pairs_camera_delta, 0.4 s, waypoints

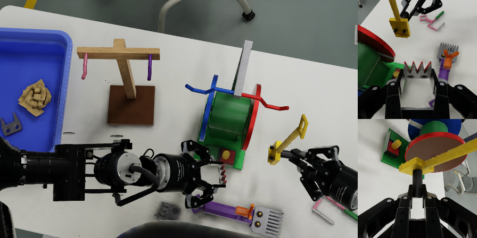R 262 84 939, -58 -41 71, 13 -90 -41, 18. L 86 122 914, 76 11 64, 6 97 -24, 46. Camera 1034, 0 -36 -93

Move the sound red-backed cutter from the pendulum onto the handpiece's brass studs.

R: position x=+2 y=-24 z=+8 rotation rx=-1.3 ry=+2.0 rz=+3.6 grip=-18 | L: position x=+0 y=+0 z=+0 grip=-45
